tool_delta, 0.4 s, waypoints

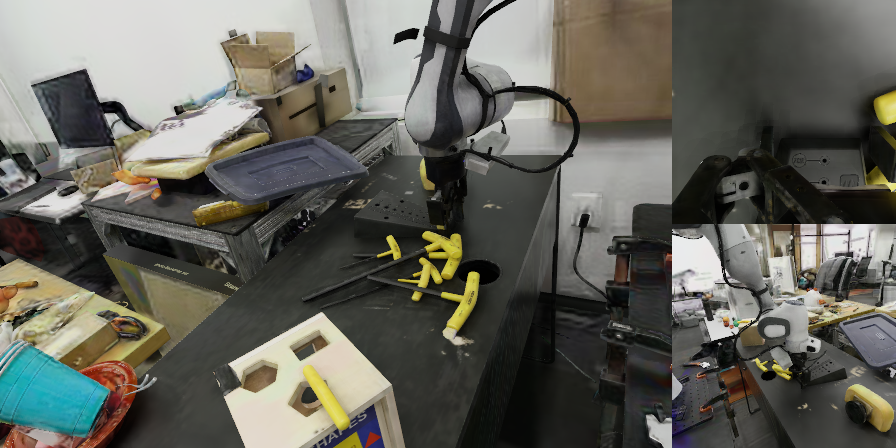R 142 454 749, 1 100 0, -56 0 -83, 70. Camera 463, -11 47 88, 98 22 0

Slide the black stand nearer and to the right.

R499500500500500500449
